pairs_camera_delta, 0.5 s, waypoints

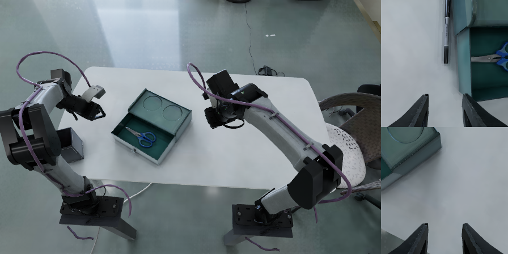R 85 -29 822, -19 17 97, 91 -34 23, 31. L -366 -55 945, 39 22 89, 81 38 -45, 31. Camera 918, 2 -51 -86

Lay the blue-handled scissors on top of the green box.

R: position x=-158 y=+8 z=+41 rotation rx=+0.7 ry=-9.6 rz=-16.4 grip=-1 | L: position x=+7 y=+19 z=+39 rotation rx=-0.7 ry=+4.9 rz=+2.3 grip=-1
